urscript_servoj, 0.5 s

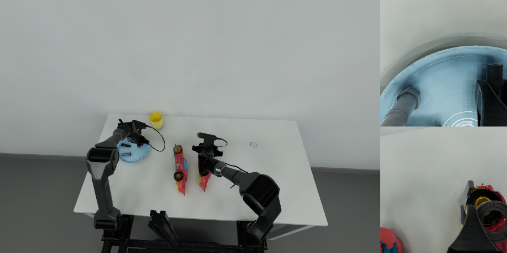R joints 47 102 -60 -61 43 99, 366 -103 134, 71 -14 -70, -19 -98 0, 37. L joints 0 121 -80 -8 42 23, 440 281 18, 20 -6 -98, -32 -95 -1, 14. Camera -134 -39 1023, 57 3 -82, 5 -100 -1
servoj([0.8265, 1.7801, -1.0465, -1.0715, 0.7546, 1.7275]) # right
rq_move(161) # right
servoj([-0.0080, 2.1168, -1.3933, -0.1462, 0.7267, 0.4098]) # left
rq_move(220) # left

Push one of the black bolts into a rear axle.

servoj([0.8253, 1.7646, -1.0653, -1.0717, 0.7763, 1.7164]) # right
rq_move(191) # right
servoj([-0.0075, 2.0876, -1.4156, -0.1385, 0.7781, 0.3997]) # left
rq_move(248) # left
